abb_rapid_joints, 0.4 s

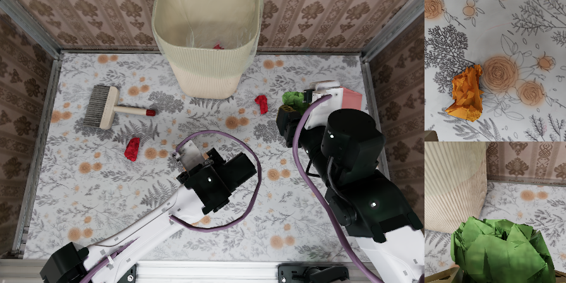R joints 18 79 73 -24 7 6, 411 -191 287, 84 15 -52, 16 -99 -2, 40. L joints -53 116 95 -63 -30 -93, 313 26 104, 44 23 -87, 63 -77 11, 70. Camera 214 -14 750, 25 0 -97, 1 -100 0
T_ROB_R: MoveAbsJ [18.0,78.8,72.7,-24.5,6.9,5.8], vmax, fine, tool0;
T_ROB_R: g_MoveTo 39.6;
T_ROB_L: MoveAbsJ [-52.7,116.5,95.3,-63.2,-30.0,-93.5], vmax, fine, tool0;
T_ROB_L: g_MoveTo 70.4;

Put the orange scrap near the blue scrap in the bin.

T_ROB_R: MoveAbsJ [25.9,92.8,96.5,-20.6,16.4,5.9], vmax, fine, tool0;
T_ROB_R: g_MoveTo 0.0;
T_ROB_L: MoveAbsJ [-52.8,117.8,93.3,-66.8,-30.4,-94.2], vmax, fine, tool0;
T_ROB_L: g_MoveTo 69.6;
